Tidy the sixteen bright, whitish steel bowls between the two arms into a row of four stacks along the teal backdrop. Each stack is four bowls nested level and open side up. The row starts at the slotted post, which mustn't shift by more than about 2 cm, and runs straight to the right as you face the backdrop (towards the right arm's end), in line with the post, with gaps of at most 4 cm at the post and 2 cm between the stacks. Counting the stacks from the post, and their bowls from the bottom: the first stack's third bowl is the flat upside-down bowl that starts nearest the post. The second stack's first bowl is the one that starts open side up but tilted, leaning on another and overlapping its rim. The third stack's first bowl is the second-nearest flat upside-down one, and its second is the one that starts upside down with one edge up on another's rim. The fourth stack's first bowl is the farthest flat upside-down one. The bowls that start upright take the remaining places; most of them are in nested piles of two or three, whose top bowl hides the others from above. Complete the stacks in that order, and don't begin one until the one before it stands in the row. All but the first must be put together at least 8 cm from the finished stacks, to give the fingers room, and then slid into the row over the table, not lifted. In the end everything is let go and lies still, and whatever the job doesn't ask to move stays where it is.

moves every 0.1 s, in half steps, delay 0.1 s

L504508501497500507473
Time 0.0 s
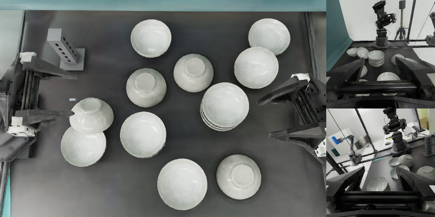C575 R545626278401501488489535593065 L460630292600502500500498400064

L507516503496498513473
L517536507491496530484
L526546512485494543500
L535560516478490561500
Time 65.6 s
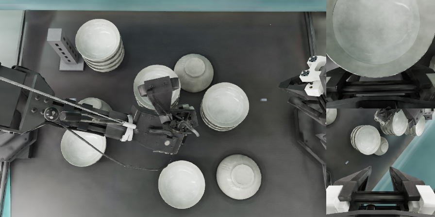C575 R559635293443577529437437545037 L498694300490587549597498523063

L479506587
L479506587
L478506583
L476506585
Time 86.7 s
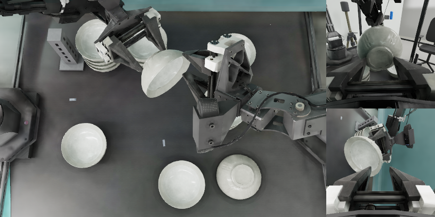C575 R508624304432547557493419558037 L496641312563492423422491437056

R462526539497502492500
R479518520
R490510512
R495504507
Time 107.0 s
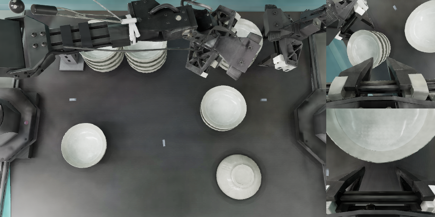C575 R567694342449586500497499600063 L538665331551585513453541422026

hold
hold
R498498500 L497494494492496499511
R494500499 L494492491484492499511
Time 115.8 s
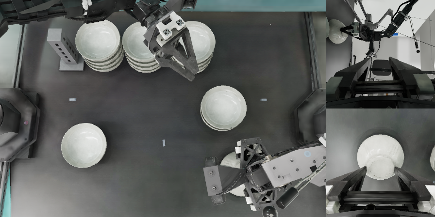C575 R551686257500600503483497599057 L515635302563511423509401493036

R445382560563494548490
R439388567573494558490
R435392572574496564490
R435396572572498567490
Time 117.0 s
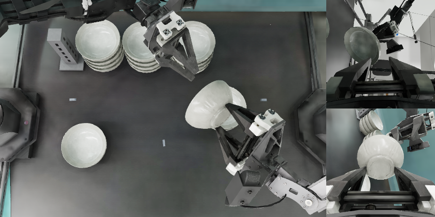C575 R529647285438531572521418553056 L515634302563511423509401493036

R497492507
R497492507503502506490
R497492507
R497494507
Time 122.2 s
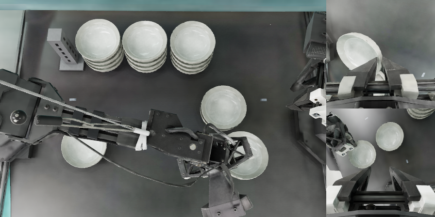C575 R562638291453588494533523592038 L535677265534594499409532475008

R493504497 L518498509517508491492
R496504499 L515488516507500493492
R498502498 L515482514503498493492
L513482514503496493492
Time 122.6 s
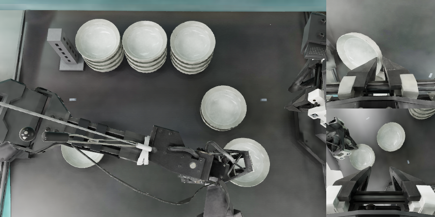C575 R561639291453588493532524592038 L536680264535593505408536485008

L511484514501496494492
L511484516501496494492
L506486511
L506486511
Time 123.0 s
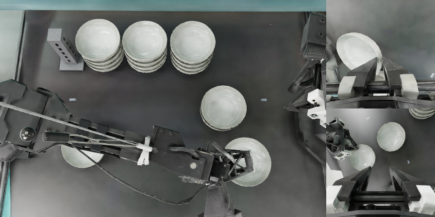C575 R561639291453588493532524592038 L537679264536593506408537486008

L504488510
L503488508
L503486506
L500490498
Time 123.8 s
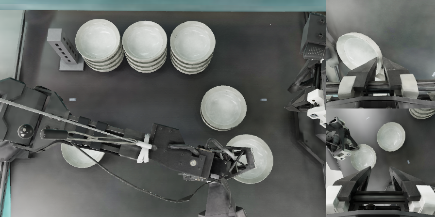C575 R561639291453588493532524592038 L537678265538592506409538484008

hold
L500512498504500501492
L499526494509500503492
L498554490509500505492
L498584488509502507492
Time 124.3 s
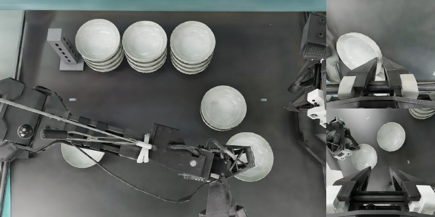C575 R561639291453588493532524592038 L538678266538592508409539484008

L495592483507504507492
L491584485505504507492
L490564488503502508492
L488550490503502508492
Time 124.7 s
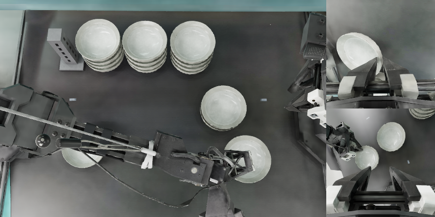C575 R561639291453588493532524592038 L539686266538592511409540486008

L488542490501502508492
L488538492501502508492
L488538490501502508492
L488538492501502506492
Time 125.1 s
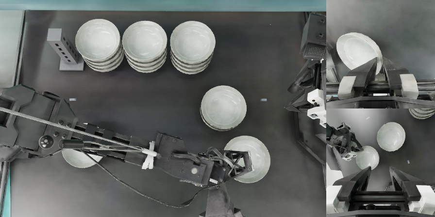C575 R561639291453588493532524592038 L539687266538592511409539485008

L490530492501502506519
L495516493501502504519
L491496495500500502515
L489480496
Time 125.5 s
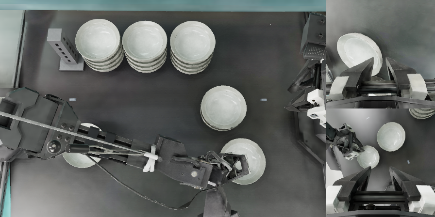C575 R561639291453588493532524592038 L537691265535593512408537486025

L476450516500494500500
L465418534498488498500
L459412582495472495500
L459424625493460493500
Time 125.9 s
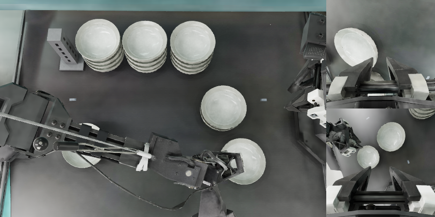C575 R561639291453588493532524592038 L532686266533594513408535483026

L465448648492454491500
L469460648494456491500
L479470603495470493500
L483476568497480494500
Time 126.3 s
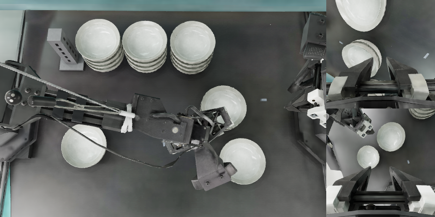C575 R561639291453588493532524592038 L526680286532593517415536462026

L492482534497490496500
L497482517499496496500
L500484510
L500484510
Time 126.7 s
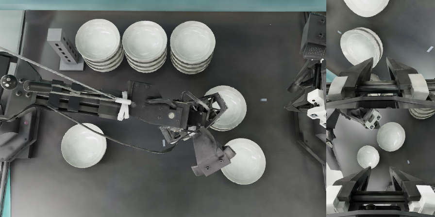C575 R561639291453588493532524592038 L524679293532593518418536455026

L500484512
L502482510
L502486510
L499494508
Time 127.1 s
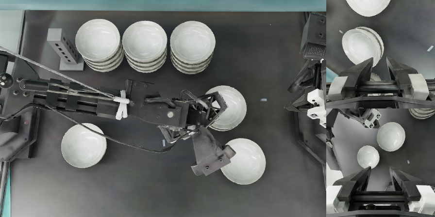C575 R561639291453588493532524592038 L524677293533593518419537455026

L499498506
hold
hold
hold
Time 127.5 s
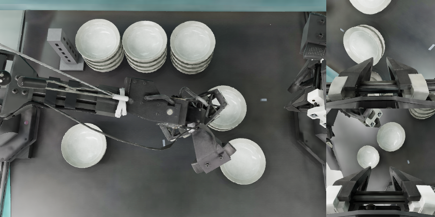C575 R561639291453588493532524592038 L524677294533593518419538455026

hold
L504508501500498500511
L507516503500498500511
L515536505500500500506
L520556511
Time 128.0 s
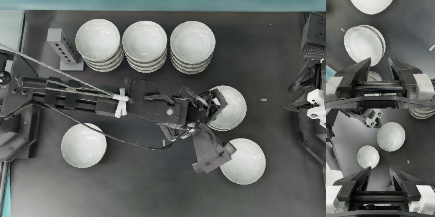C575 R561639291453588493532524592038 L524676294534592518420538454036

L518562511
L516552509
L513534504
L508522501
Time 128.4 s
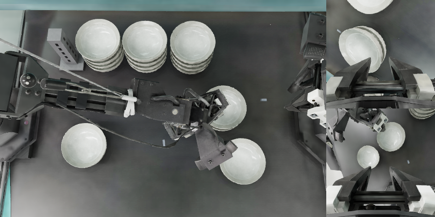C575 R561639291453588493532524592038 L526683296534592518420538454037

L508514499
L506514499
L506514499
L504514499
L502510500500500502463
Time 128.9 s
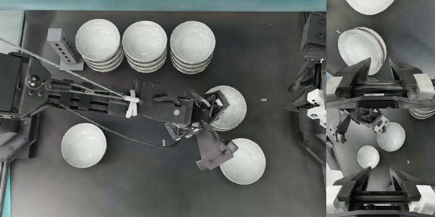C575 R561639291453588493532524592038 L527685296534592518420538454037

L504504499500500500463
L502492500500500502477
L500480500500500502492
L501450494500504500492
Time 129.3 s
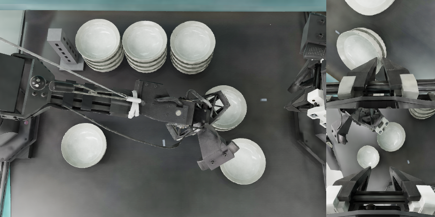C575 R561639291453588493532524592038 L527685296533593519420538454008

L504420489499506496492
L514390461500520490492
L525362435499534484492
R497514505498506498500 L534394395498552486492
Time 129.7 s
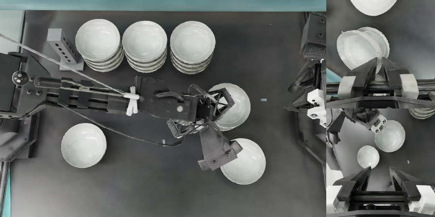C575 R561639291453588493532524592038 L529676295533593517417537459008

R494530511493512497500 L540440367499562492492
R486570527483526493500 L535490372500558498492
R481602542474540488500 L526534392501548506492
R475632557464552482500 L518538428499532506492
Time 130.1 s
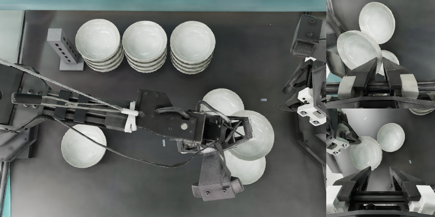C575 R559646293454589492540529587038 L536668276540591505409540490008

R472648560460558479500 L513526455499520504492
R473646557462556478500 L506510477498510500492
R477634553466552480500 L501500484
R484598537475538486500 L500492488
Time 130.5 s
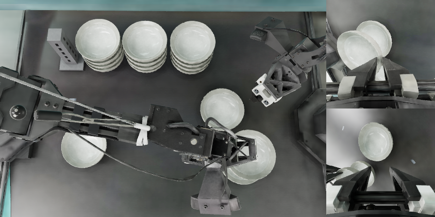C575 R554670303462591485569539561038 L538674270537593501407537500008

R492566526484526491500 L500494488
R498532513493512495500 L500494488
R503516506497504496500 L500494488
R504504501 L501494492
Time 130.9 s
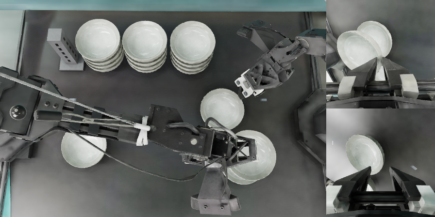C575 R551680307465592482579539547038 L538674270538593500407538500008

R505500503 L501494492
R504500501 L499494494
R504500501 L497496494
R504500501 L500494498
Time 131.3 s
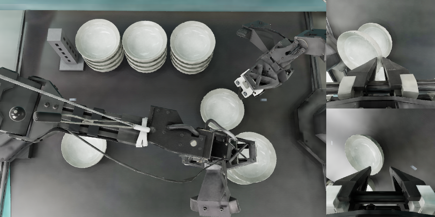C575 R551681307466592482580539546038 L538673269538593500407538501008

L500494500
L500494502
L500496502
L500496502
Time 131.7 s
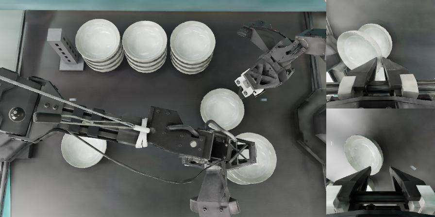C575 R552681308466592482580539546038 L538673268538593500408538501008

L500496502
L500496500
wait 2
L500494502
L500496502
L500496502
hold
R498508498 L500508500
R495518495 L498520498498500500492
R486538492 L496546499
R480554487 L494570503
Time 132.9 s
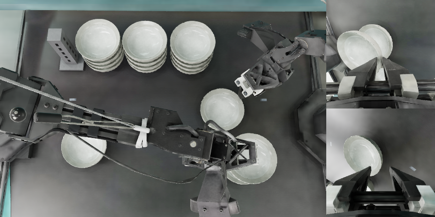C575 R551682308465592482580539546038 L538674268539592499408539501008

R481548485 L494568501
R485538486 L494564503501498506492
R492520489 L492554503501498508492
R495510493 L490548504501498508492
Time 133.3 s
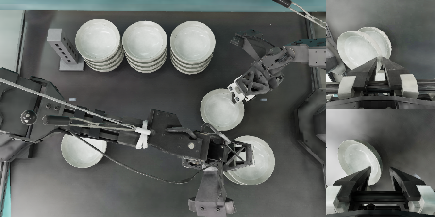C575 R549689307465592482580539546038 L539679268541591498409541501008

R499506492 L491542506501498508492
R499504492 L492538503501498508492
R501504492 L492536503501498508492
R499504494 L490538504501498508492
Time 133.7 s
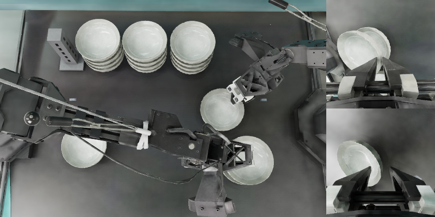C575 R549690307465592483580539545038 L538680268540592498408540501008

R499502494500500500462 L494526503501498506519
R499502496500500500462 L496518501501500504519
R502490498498500500476 L492496501500500502515
R500476500498500500491 L486478502
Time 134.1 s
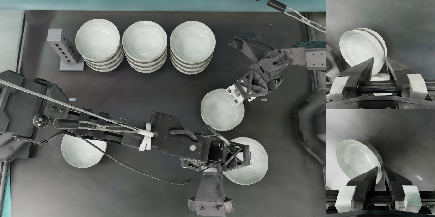C575 R549690306466592482580539546009 L538684268537593499407537500025

R500442498501502504491 L453456510497494507500
R498412498503502508491 L426428517492486512500
R497382484511502518491 L387436530485472521500
R503368469517504526491 L360464547479462532500
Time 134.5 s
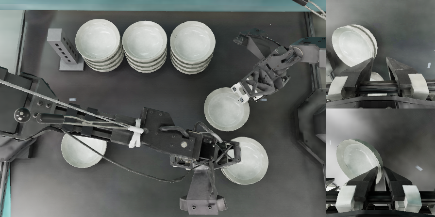C575 R550681304465592482580540545009 L528680269531595498405530494026

R512392431514502522491 L346488559478454538500
R525426400506502513491 L340500560479448540500
R533468385498498498491 L339506556479446542500
R535492386496494489491 L339508554479444542500
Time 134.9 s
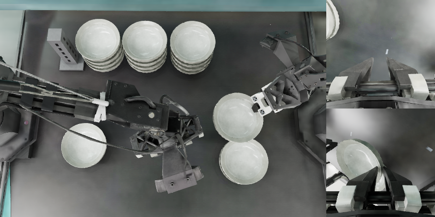C575 R553665291455588488577546544009 L501679278509599492407506465026

R531508407498494486491 L339510552477440543511
R525510423500492486491 L337512553477436545511
R516508451502496489491 L350512548479438542506
R509506468503498493491 L365510542481442540500
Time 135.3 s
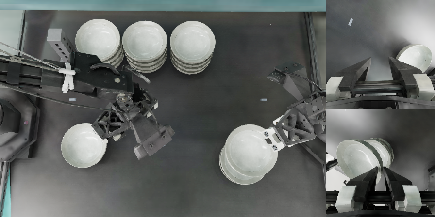C575 R559666274463591484579540546009 L473681287489597479428478434036

R500502486 L401510527485456529500
R495498497 L432506516489470520500
R492496501 L462504505494486511500
R494498503 L482502499495494507500
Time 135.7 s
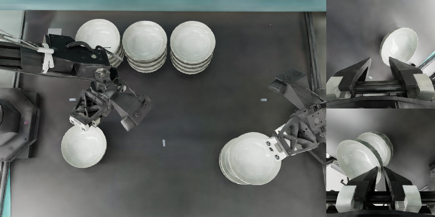C575 R560667272465592484580538547009 L457682292481593468451463421037

R494498503 L490504500
R492496501 L492502499
R492496501 L492504499
R494496501 L494502499
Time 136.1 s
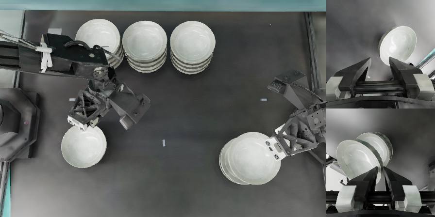C575 R560667272466593485580537547009 L456682291481592467453462420037

R496496501 L494502501
R496496499 L496502501
R498496500
hold
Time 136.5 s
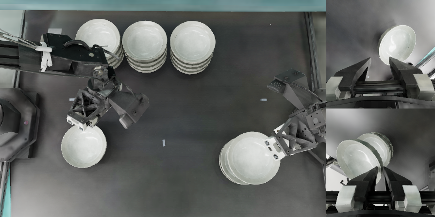C575 R560667272465593485580537547009 L455682292480592466454461420037

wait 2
R498510500 L497510496
R498522502 L495520493
R501546504502500498491 L491540485
R505568505 L489554482
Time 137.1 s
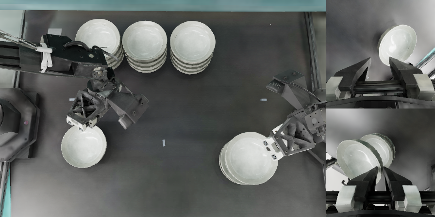C575 R559668272464592485579539547009 L455684291480592466455460420037

R507564505 L490550479
R507552503 L493538481
R509532503 L496522487
R511520502 L499512492
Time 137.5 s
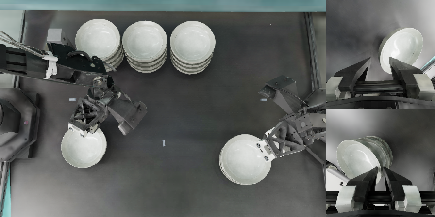C575 R558676272465592485580538547009 L453691289480592466455460420037

R511512502 L499506492
R511512502 L497504494
R513512502 L497504494
R511510502 L499504494
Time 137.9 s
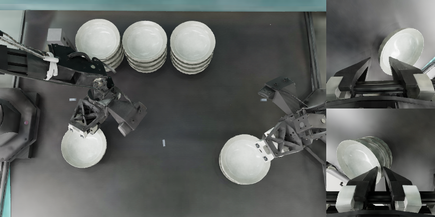C575 R558677272465592485580538547009 L453691289480592466455460420037

R508508501502498498518 L499502496500502500463
R504506501502498498518 L500502498500502500463
R507490503502498500514 L500488498500500500477
R511476504 L500472498500500500491
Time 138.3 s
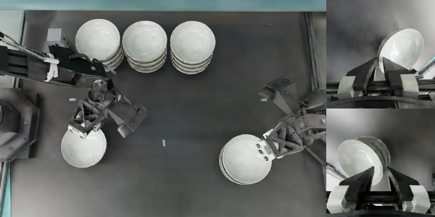C575 R559678272466593486580537547025 L453692288480592466454460420009

R517442495498506498500 L520434497506492497491
R513410483493514497500 L544398494511484492491
R499386447489530494500 L589384487518464487491
R485378415484544493500 L620384479524446484491
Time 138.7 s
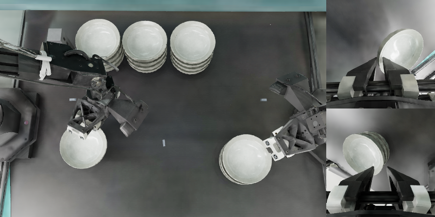C575 R562668271467593486584536540025 L456682287481593468461463416009

R478382396483554493500 L644392475523432480491
R473388393483560493500 L654396473519426479491
R473400405485562496500 L662416472513418483491
R477410415486560498500 L666430473510412486491
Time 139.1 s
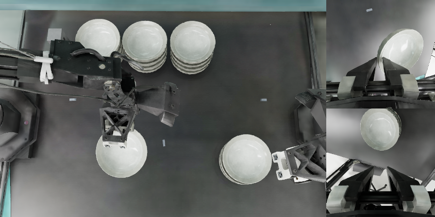C575 R559649254468594487594533503025 L479666282501597477500477403009

R482432440490544502539 L666448473504410487491
R487452460492528503539 L666454473499408484491
R491470481496516503525 L662468472493408483491
R493482493498508502506 L660472474491408481491
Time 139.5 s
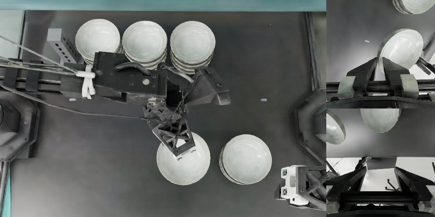C575 R556640245466593490592531478058 L504660277514598483547478414009

R497488496 L648474476488416480491
R497490496 L634474479486424478492
R498490498 L595474488489448482492
R498488498 L568468494493466481492
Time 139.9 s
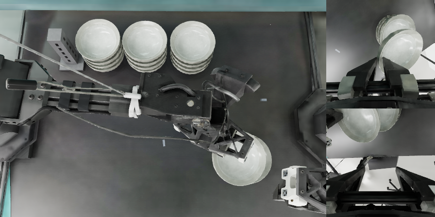C575 R556639244465593491592532475063 L531662270529595488584469456009

R498492498 L539466501498482486492
R500494500 L521464504500490488492
L513464504500496490492
L509464503500498490492
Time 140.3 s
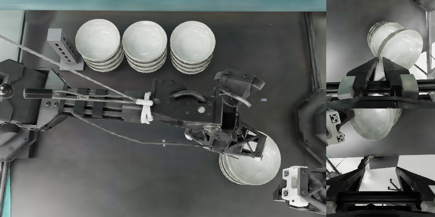C575 R556638244465593491591532475063 L537662270533594489588466466009

L509464505501498492492
L509464503501498492492
L507468503501498492492
L504480501
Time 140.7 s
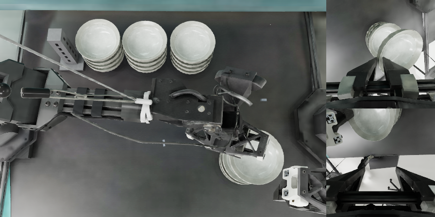C575 R556638244465593491591532475063 L538660270535593490587464467009

L500482500
L500482500
L500482500
L500488500
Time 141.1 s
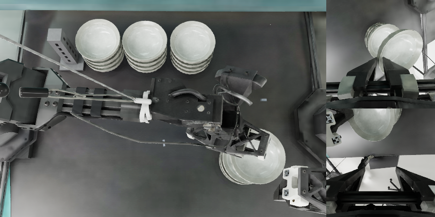C575 R556638244465593490591532475063 L538660270536593490587463467009

L500492500
hold
hold
hold
